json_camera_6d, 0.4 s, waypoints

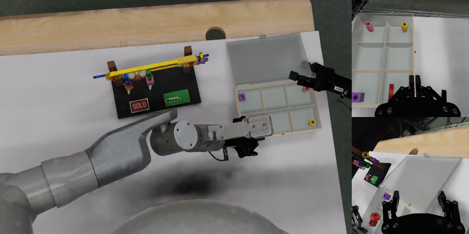R 294 -107 1168, -83 -38 41, 54 -39 74, 68. L 189 45 1141, 77 1 64, 13 98 -18, 2. Camera 1190, 0 -19 -98
{"right": {"position": [0.294, -0.107, 1.168], "rotation": [0.118, -0.837, -0.534, 0.545, -0.394, 0.740], "gripper": 0.068}, "left": {"position": [0.189, 0.045, 1.141], "rotation": [0.628, -0.221, -0.746, 0.134, 0.975, -0.176], "gripper": 0.002}}

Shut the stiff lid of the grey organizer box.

{"right": {"position": [0.283, -0.158, 1.145], "rotation": [0.082, -0.828, -0.555, 0.492, -0.451, 0.745], "gripper": 0.069}, "left": {"position": [0.188, 0.044, 1.141], "rotation": [0.629, -0.220, -0.746, 0.134, 0.975, -0.174], "gripper": 0.000}}
